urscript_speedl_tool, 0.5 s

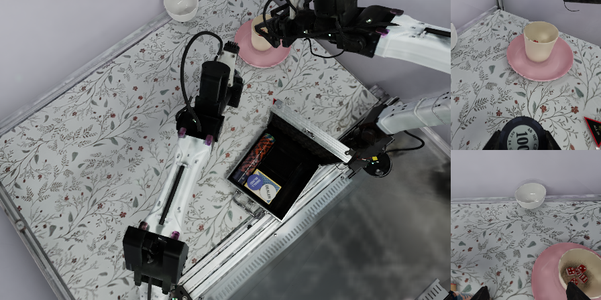R 111 533 465, -69 51 51, 65 12 75, 64. L 13 600 348, 27 55 79, 95 0 -32, 39. Camera 759, 0 97 23, 100 0 0

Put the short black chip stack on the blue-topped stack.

speedl(in_tool([0.000, 0.000, 0.000, 0.00, 0.00, 0.00]), a=5) # right
rq_move(83) # right
speedl(in_tool([-0.016, 0.000, 0.010, 0.00, -0.01, 0.00]), a=5) # left
rq_move(181) # left
